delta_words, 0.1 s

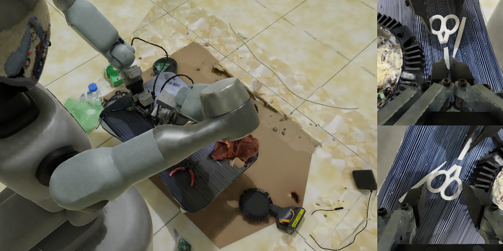R -90 1111 679, -34 93 15, 39 -1 92, 43. L -124 1119 722, 39 71 -58, -83 0 -56, 5. Camera 1187, 0 84 55, 100 0 0

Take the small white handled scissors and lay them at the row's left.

R down 1 open 15 L right 0 tipaway 0 close 5
